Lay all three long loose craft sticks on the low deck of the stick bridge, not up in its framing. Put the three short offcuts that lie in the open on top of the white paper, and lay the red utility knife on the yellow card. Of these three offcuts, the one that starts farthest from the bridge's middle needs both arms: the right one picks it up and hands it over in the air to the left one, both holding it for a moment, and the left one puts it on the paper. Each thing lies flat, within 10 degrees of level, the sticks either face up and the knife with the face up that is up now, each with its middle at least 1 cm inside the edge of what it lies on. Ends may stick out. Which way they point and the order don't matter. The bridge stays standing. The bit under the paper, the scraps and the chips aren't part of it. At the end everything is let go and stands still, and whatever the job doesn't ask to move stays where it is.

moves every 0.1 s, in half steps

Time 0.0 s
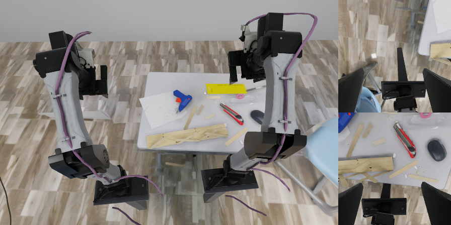C559 R565636370494586551599500511087 L427636357499587548600496509087

R504506497500504502500
R509512494498510502500
R518522489499518504500
R528524485501528506500
R542540473502546510494
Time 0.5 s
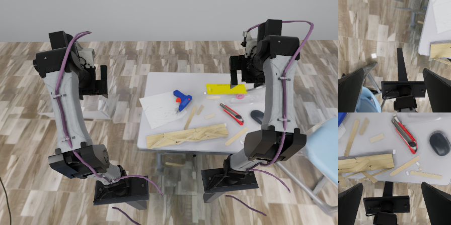C559 R568643369496588547600503503086 L427636357499587548600496509087

R553552463502558512494
R562562456498568514492
R564566455497572517495
R564570459497574517493
R562570460497574517500
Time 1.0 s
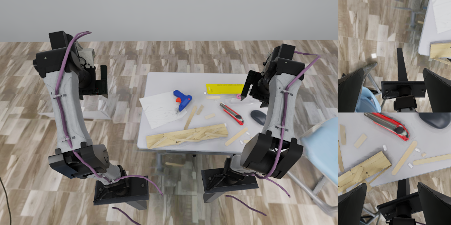C559 R579660360506591541591511460075 L427636357499587548600496509087

R560570460498574514494
R561568462498574514500
R560568460498574512494
R563570462496574513500
R563572462496574513494
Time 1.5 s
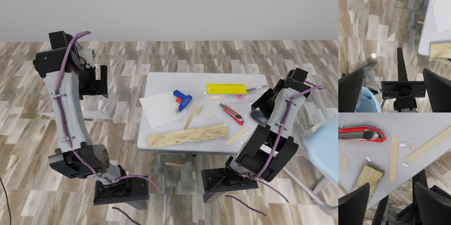C559 R591676353514594531561516422066 L427636357499587548600496509087

R565574461494574513500
R563580462492572515493
R561580462491572518495
R551576465492572515494
R544572471492572513500
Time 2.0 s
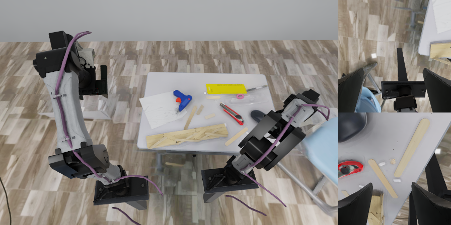C559 R601693346515597518518515403057 L427636357499587548600496509087

R530566475494562511500
R525564478493552509500
R511554482493538509500
R504546485491526509500
R500534488491518508500
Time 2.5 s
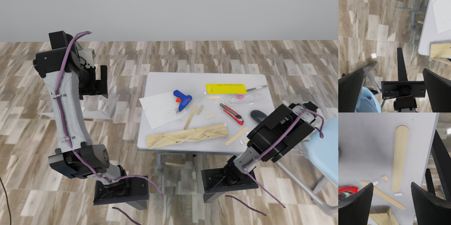C559 R603705344510599509492510401056 L427636357499587548600496509087

R503528491493512505500
R505516493494508503500
R507508495496506501500
R510502496498506498500
R510500496499506496500
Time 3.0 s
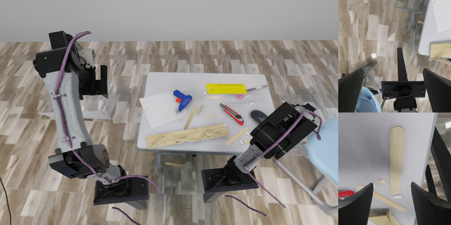C559 R602707343507600507490507401056 L427636357499587548600496509087

R510500496499506496500
R510500496497506496500
R508500497
R506500499
R504500499
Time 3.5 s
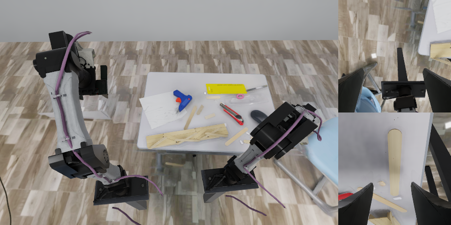C559 R603707343508600505488506401056 L427636357499587548600496509087

hold
hold
hold
R500506500500500502500
R500512500499500504500
R498516500497498507500
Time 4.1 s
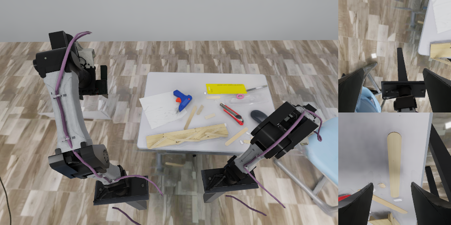C559 R603708343508600505487506401056 L427636357499587548600496509087

R496518501495498509500
R498516502495498509500
R501512504497498507500
R505508505499498504500
R507508507499498504500
